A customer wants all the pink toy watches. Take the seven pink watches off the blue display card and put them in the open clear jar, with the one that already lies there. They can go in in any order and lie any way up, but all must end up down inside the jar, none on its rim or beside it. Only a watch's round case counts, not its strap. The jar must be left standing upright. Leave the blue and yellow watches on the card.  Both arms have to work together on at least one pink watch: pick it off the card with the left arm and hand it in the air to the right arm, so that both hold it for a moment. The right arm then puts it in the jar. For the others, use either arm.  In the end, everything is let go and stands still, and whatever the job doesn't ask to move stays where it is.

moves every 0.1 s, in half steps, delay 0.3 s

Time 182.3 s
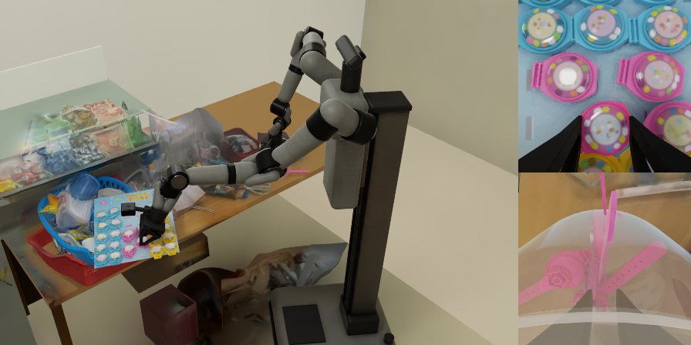C534 R514818732500600499413501549019e545688740 L403791579450586490482501598038e504734602

R491380505504500500519 L489432545501510512490
R487370505504500500519 L490438581500518520490
R464384476494504495511 L508462621504528522490
R444404458487508491500 L519472637506534525490
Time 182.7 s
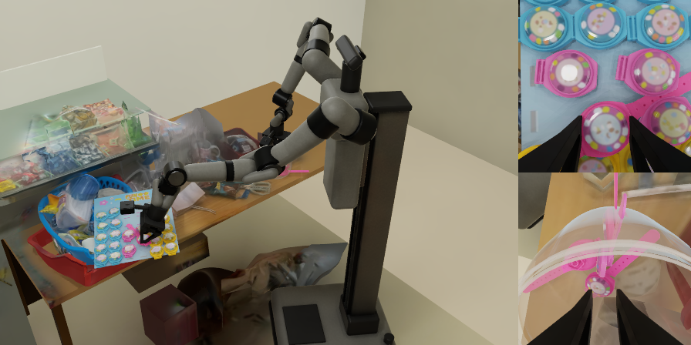C534 R514805731501600498413502549023e552679739 L403786580451587490483502599038e504733602

R415432427477508488500 L523462631503538532490
R411458405472506481500 L530460624503540534490
R408472396468506479500 L548470623505544535490
R408472396466508477500 L563474617502546536490
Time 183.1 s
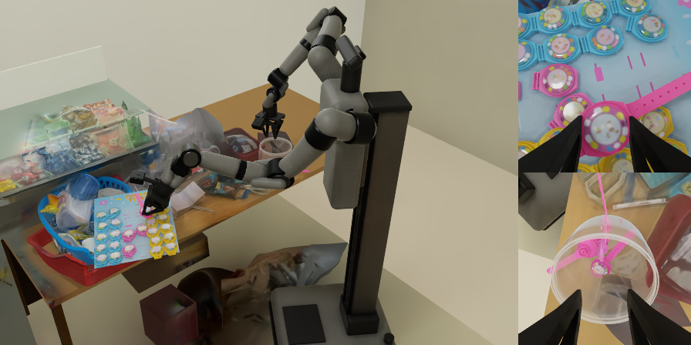C534 R506784725506599492415509552037e560670736 L404778604436577503505500600038e514748607

R408470398466510477500 L582480607502546536490
R410472395464508474500 L595486600502548536490
R414474393464508474500 L605490595503546534490
R416478393464508474500 L610490591503544532490
